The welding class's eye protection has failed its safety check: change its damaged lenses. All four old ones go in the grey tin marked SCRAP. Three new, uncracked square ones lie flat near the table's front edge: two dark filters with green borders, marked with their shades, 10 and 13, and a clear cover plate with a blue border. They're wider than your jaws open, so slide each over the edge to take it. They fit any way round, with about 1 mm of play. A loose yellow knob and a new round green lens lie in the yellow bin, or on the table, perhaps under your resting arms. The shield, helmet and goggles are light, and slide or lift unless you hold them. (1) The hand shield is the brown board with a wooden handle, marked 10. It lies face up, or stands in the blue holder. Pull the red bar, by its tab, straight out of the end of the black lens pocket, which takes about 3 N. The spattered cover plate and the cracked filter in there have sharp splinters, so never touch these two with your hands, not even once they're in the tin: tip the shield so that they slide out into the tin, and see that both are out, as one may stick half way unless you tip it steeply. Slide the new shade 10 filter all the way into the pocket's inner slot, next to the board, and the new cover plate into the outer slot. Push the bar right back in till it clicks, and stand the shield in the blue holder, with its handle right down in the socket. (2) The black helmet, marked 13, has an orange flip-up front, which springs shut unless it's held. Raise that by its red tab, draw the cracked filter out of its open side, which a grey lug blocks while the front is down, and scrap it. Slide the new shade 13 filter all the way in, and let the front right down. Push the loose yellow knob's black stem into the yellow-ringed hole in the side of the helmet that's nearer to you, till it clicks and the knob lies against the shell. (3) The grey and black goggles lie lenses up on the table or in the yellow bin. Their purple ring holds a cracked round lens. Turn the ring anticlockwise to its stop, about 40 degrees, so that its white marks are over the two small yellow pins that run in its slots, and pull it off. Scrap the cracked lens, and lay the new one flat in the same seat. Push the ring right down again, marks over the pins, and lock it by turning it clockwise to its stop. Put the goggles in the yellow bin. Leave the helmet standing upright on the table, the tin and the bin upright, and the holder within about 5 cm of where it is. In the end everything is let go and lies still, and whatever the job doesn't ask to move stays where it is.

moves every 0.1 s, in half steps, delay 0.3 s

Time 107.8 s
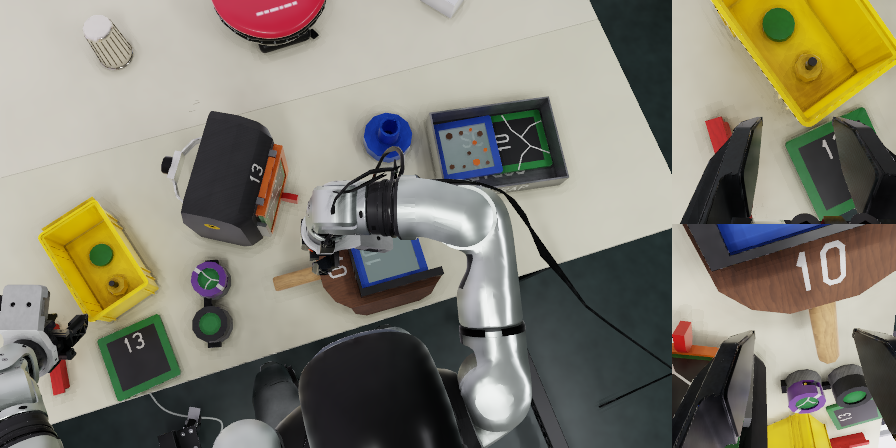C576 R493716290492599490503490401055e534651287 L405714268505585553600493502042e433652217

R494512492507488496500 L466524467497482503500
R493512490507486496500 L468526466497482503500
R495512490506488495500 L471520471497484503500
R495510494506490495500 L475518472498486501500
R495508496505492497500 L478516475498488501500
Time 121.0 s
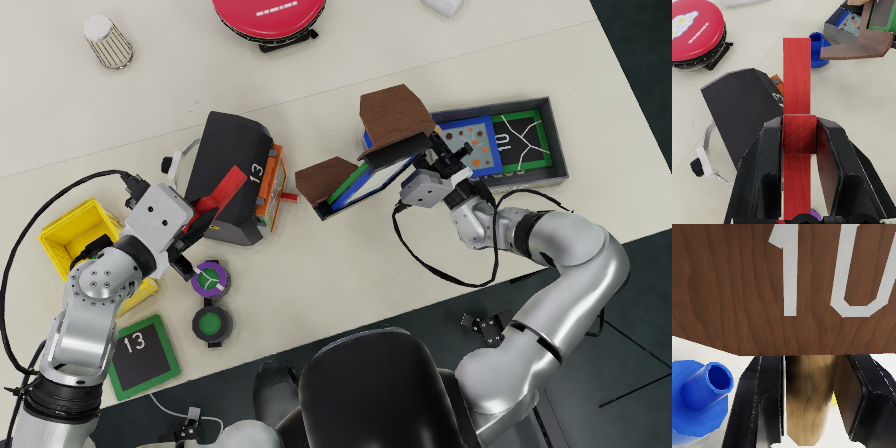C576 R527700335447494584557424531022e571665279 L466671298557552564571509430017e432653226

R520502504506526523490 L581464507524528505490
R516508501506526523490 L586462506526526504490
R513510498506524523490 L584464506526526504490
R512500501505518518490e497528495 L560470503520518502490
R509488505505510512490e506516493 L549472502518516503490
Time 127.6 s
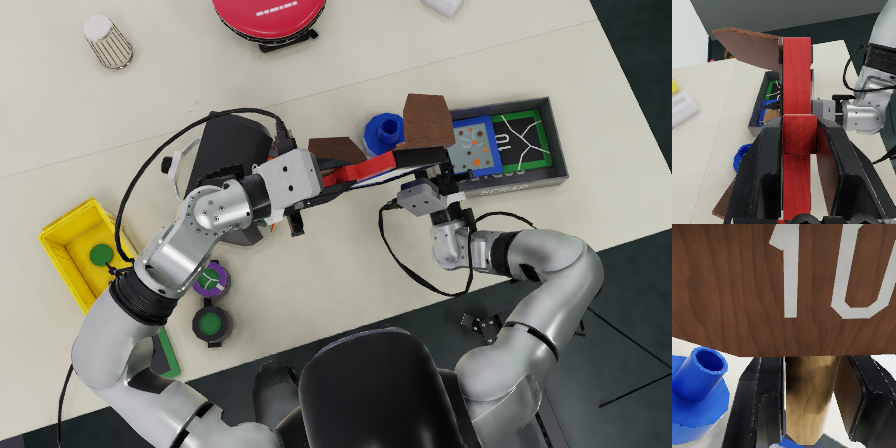C576 R533705334475482595578438509022e570677278 L506665305589533531528516405017e441660254

L506510508
L504510507
L508512507
L510516507
R496498499 L508514507
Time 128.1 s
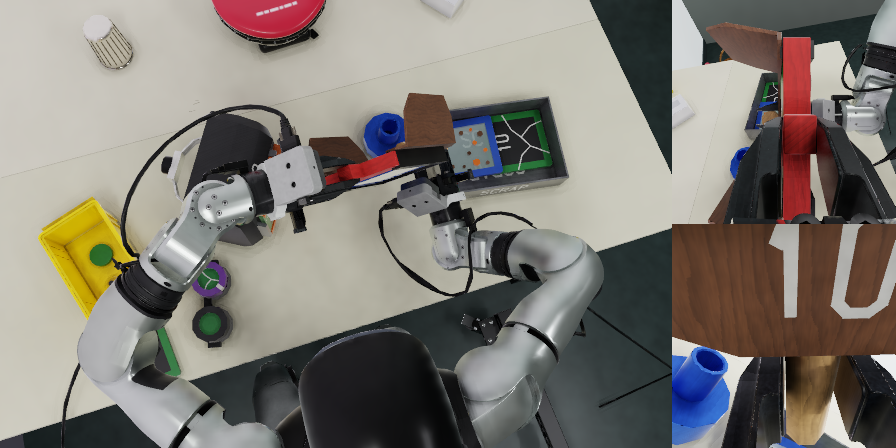C576 R533705334475482595578438508022e570677278 L507667306590532529526516405017e442662255

R492496498 L505512506
R490496499 L503512503
R488494499 L503510503
R488496499 L503510503
R488496499 L501510502
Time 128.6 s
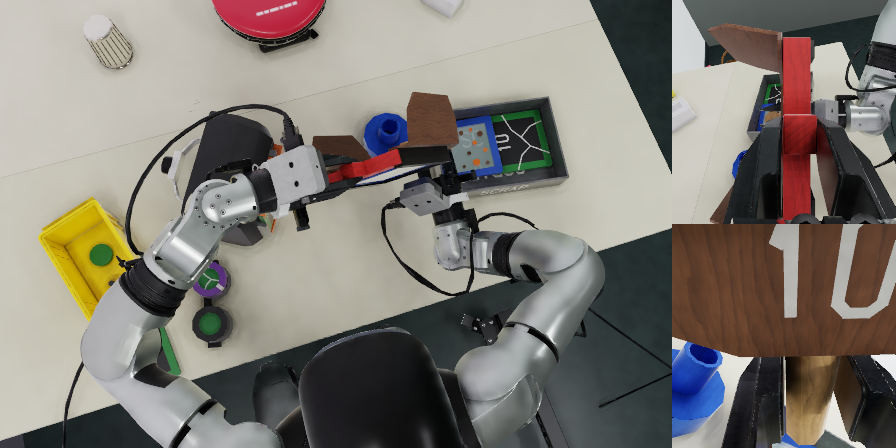C576 R534706334477483596578438507022e570677278 L508667306590531530526517405017e442662255

R488494499 L501510502
R488494499 L503510503
R488496499 L503510503
R488494499 L501508502498498501524
R488494499 L498506501498498501524
R490496499 L497500497498500501520
L493488494
R502502499 L488480492
R504502499 L487472488
R504502499 L477460481
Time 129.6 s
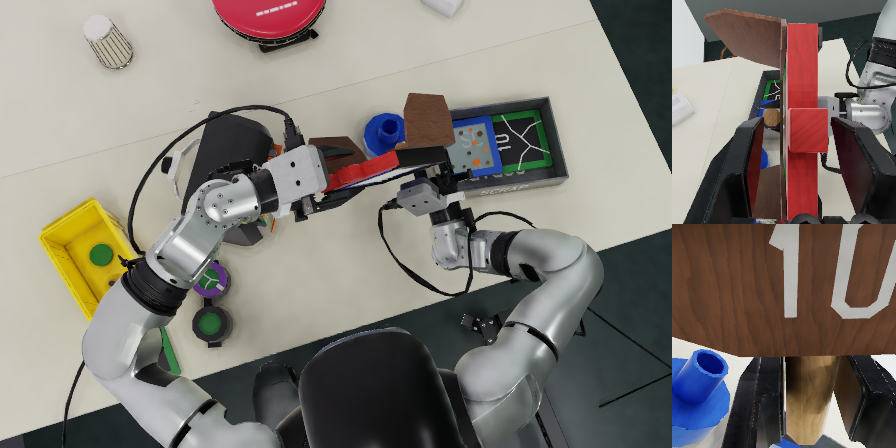C576 R532705334475482595578439509022e570677278 L508669307590533530527515405040e442662255

L467454476
L452458465
L443468458
L451476461
R502500509498502499490e504506495 L451490461
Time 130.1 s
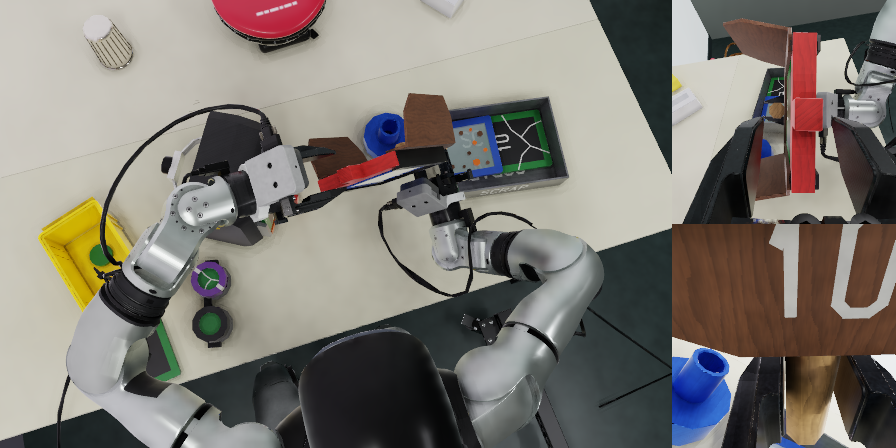C576 R532705334475482595578438509022e570677278 L501664305589533532528516405040e439660251

R499498516e503506497 L445502461501504498500
R499496518 L457504469
R489486536496506505490 L479526479501502498500
R480486553491508508490 L494550486
R476482566489512509490 L491570487500500500500
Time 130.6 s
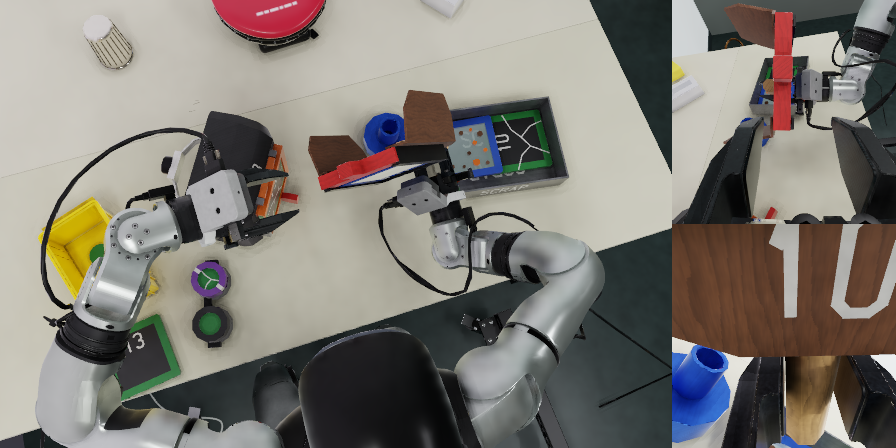C576 R533706335476483595578438509022e570678278 L488663297588534532529514405040e434659240

R472482559486512513490 L504572487504498501500
R467480549485512516490 L515572484504496501500
R458478542484510520490 L525572480504496499500
R471482529487508515490 L519546485
R479488521487506515490 L532540484507496498500
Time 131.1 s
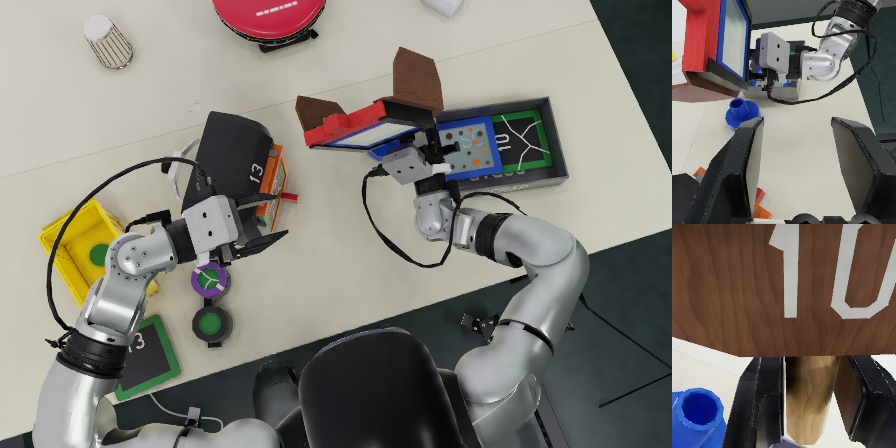C576 R528703345481488597582443508022e565677281 L485676294588533533530512405040e432663234

R483492514484502518490 L545542482507494496500
R475492514483500522490 L558554473506494493500
R480490511488500519490 L545536480506496495500e503538497
R483494508488498519490 L546534478506494495500e506542495
R487496509486498521490 L550538479508490494500
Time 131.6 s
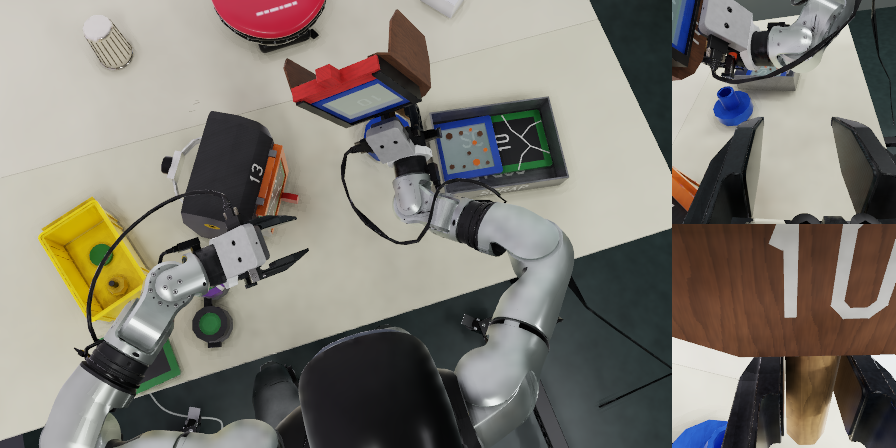C576 R523701350487498599588453510022e561677284 L491689291587531538536514408040e432669231

R487496509483496524490 L558548471508490494500
R490494507488498519490 L545536476506494495500
R492492506488498519490 L543538473504492495500
R491490508487496521490 L546546472504488495500
R491490508485496523490 L553550468502488492500
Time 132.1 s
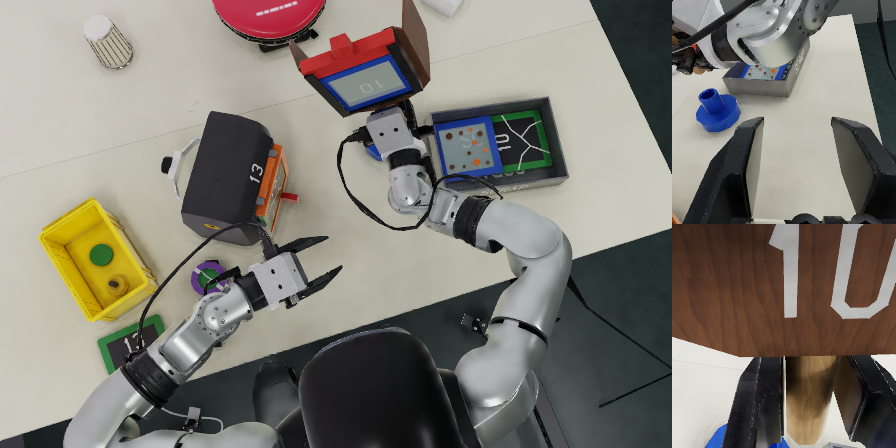C576 R521703351487508599593466515022e561676284 L502698287586525545543515411040e434679230

R494490507488496519490 L544542471504490495500
R494488507483496524490 L527522479
R496486507477494529490 L512510487
R496490505474496530490e514496494 L507502492
R495492503479496529490e512500493 L507500490
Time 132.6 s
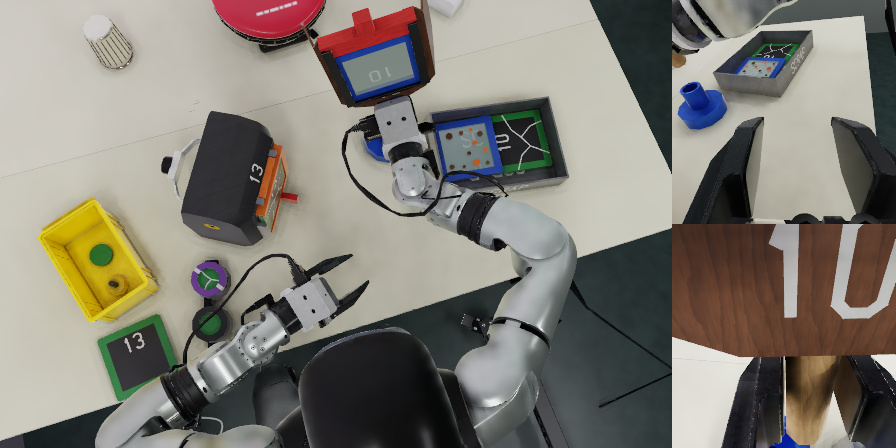C576 R520704352484517597596479519022e562675284 L510707283582520554552516416040e438689229

R489502503488496519490 L507498490
R491506503497496512490 L507496490
R493510504502498507490 L507496490
R494500505502498507490 L506496493
R492496506505498506490 L503498497
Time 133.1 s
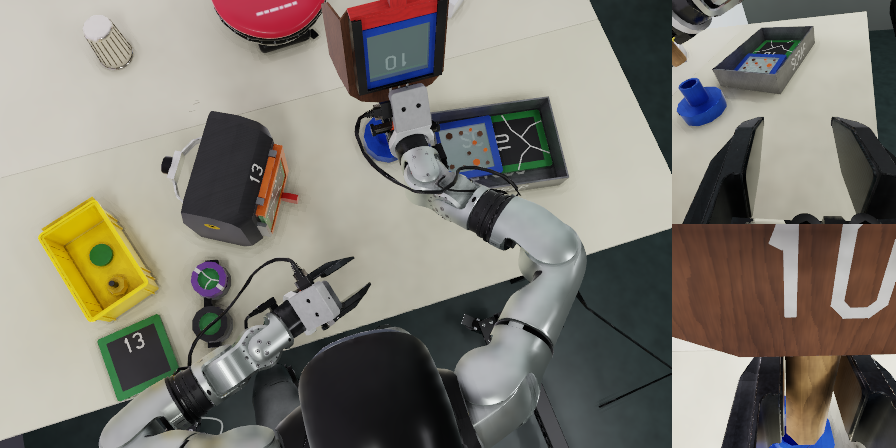C576 R521706352479530593597497522022e564675282 L511708283581521555552516416040e439690229

R491500503503496503490
R491504503
R491504503
R491504503505498504490
R493498504505498504490
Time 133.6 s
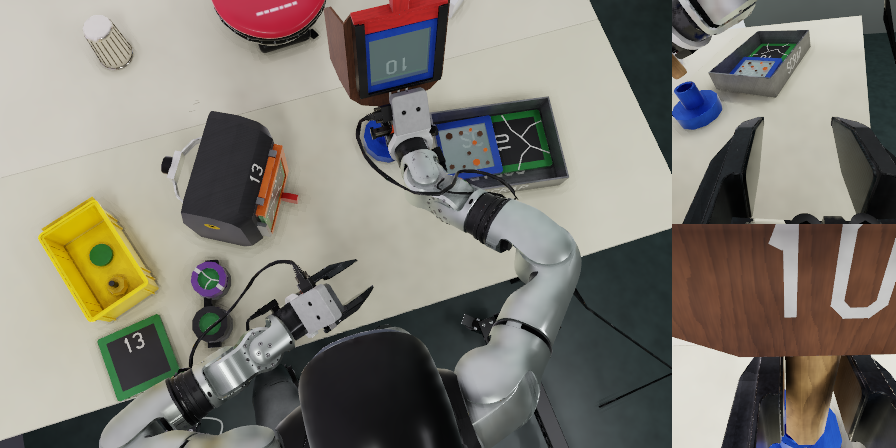C576 R521710352479530593598499522022e563677282 L511708282582520554552516416040e439690229

R493492504505498504490
R491488503
R491488503
R491488503
R491490503
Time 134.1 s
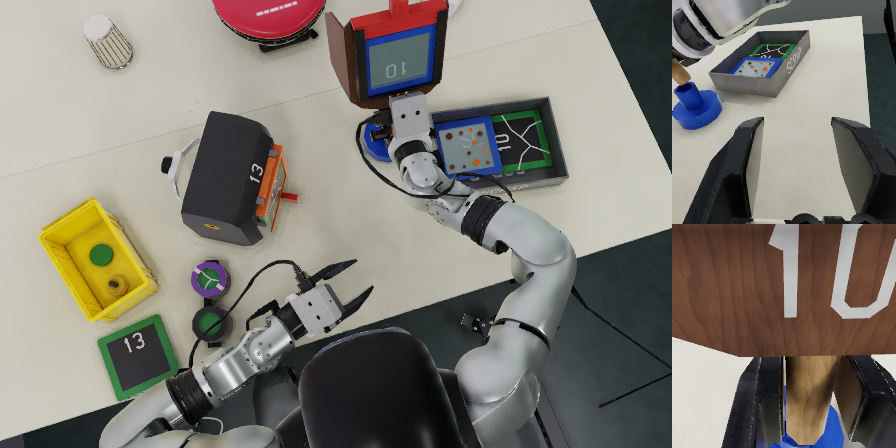C576 R521712352480530593598499522022e563679282 L511707282582520554552516416040e439690229

R491490502
R493490502
R498492501
R498494501
R498496501
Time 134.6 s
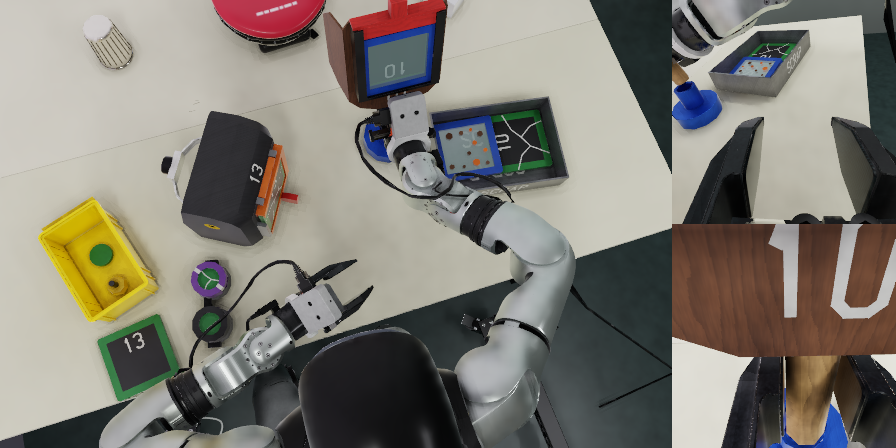C576 R521711352479529593597500522022e562679282 L511708282582520554552516416040e439690229

hold
hold
hold
hold
R502504499500498500490
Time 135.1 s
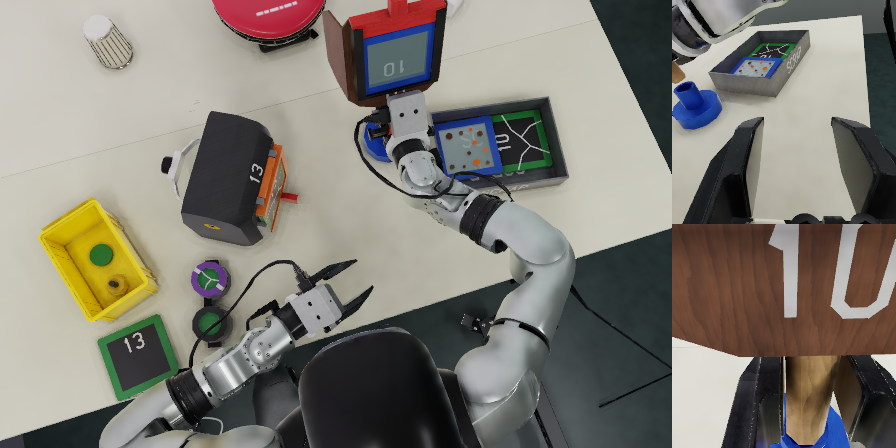C576 R520710352478528594597500523022e562679282 L511708282582520554552516416040e439690229

R502508499500496500490
R504514499500494500490
R508518500
R508520500
R504520499
R501522498
R502522499
